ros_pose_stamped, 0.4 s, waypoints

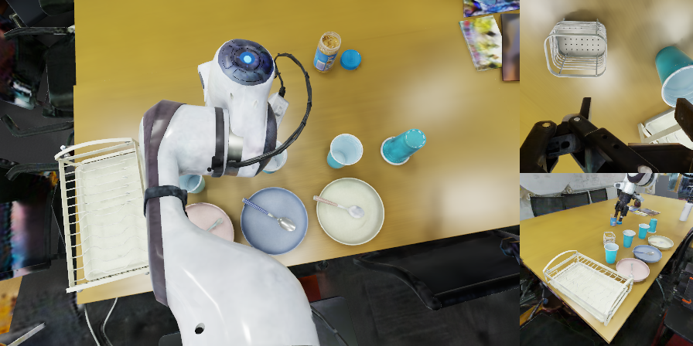R 691 -46 252, 16 21 -97, -80 60 0, 80. Camera 433 -97 864, 22 -3 -98, -22 -98 -2
pose: {position: {x: 0.6908, y: -0.0461, z: 0.2516}, orientation: {x: -0.443, y: 0.887, z: 0.060, w: 0.118}}
gripper: {position: 0.0798}

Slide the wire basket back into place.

pose: {position: {x: 0.6928, y: -0.0471, z: 0.2493}, orientation: {x: -0.444, y: 0.886, z: 0.059, w: 0.117}}
